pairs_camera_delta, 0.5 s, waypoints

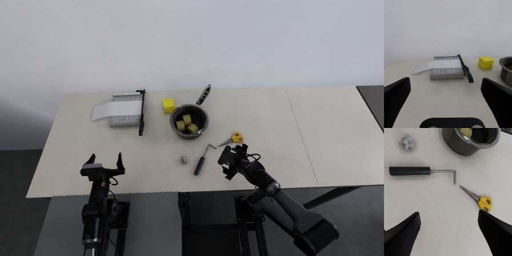R 169 140 959, -26 -3 97, 49 -87 11, 83. L -354 120 879, -8 -74 66, 100 -2 10, 100. Camera 1031, 0 -53 -85

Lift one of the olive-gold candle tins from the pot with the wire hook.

R: position x=-33 y=+2 z=+14 rotation rx=-4.2 ry=+1.9 rz=-25.6 grip=-2
